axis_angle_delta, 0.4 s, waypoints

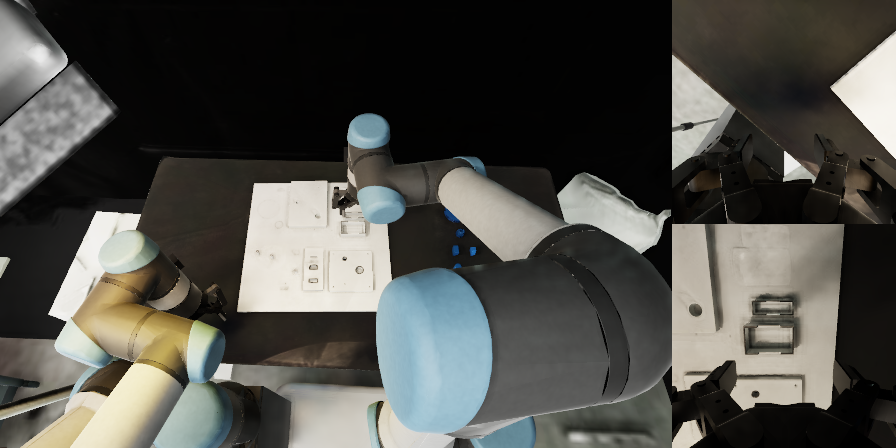R 458 -44 110, 0 0 -100, 2 -100 0, 85. L 176 291 105, -16 -16 -97, 72 -69 0, 56. Camera -16 2 894, 49 2 -87, 2 -100 -2

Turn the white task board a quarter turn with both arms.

right position: 0.0 -0.8 0.5; rotation: -0.17 0.95 0.26 0.4; gripper: 8.5
left rotation: -0.27 -0.96 -0.01 0.1; gripper: 5.6
